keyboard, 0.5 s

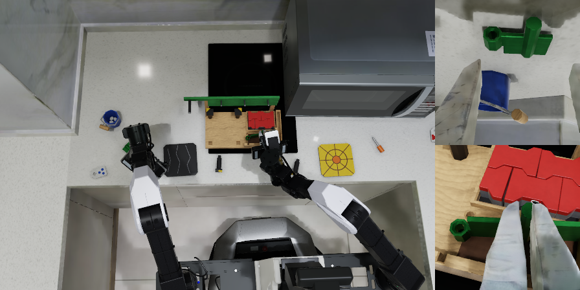R 152 1279 418, -20 39 90, 98 0 21, 10. L -281 1290 361, -36 86 35, -63 5 -77, 55. Camera 1336, 0 96 28, 100 0 0

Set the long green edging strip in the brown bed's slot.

R> f2 w7 e12 x10
